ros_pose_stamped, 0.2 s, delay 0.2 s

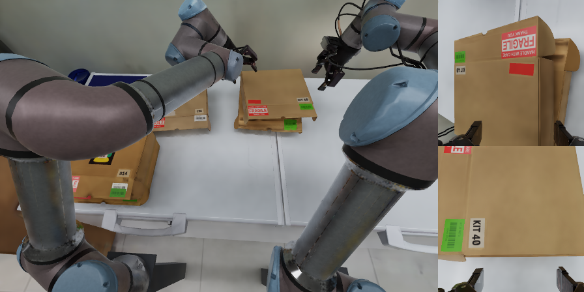R 717 -339 182, 1 24 -97, 100 9 3, 88. L 704 -53 209, 6 -58 -81, -7 81 -59, 88. Camera 75 2 750, 50 5 -87, 6 -100 -2
right_pose: {position: {x: 0.7169, y: -0.3388, z: 0.1815}, orientation: {x: -0.668, y: -0.734, z: -0.094, w: 0.079}}
right_gripper: {position: 0.0876}
left_pose: {position: {x: 0.7038, y: -0.0532, z: 0.2089}, orientation: {x: -0.042, y: 0.950, z: -0.308, w: 0.018}}
left_gripper: {position: 0.0876}

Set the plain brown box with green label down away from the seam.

right_pose: {position: {x: 0.7294, y: -0.3453, z: 0.1777}, orientation: {x: -0.668, y: -0.732, z: -0.090, w: 0.095}}
left_pose: {position: {x: 0.7042, y: -0.0663, z: 0.2049}, orientation: {x: -0.042, y: 0.950, z: -0.308, w: 0.017}}
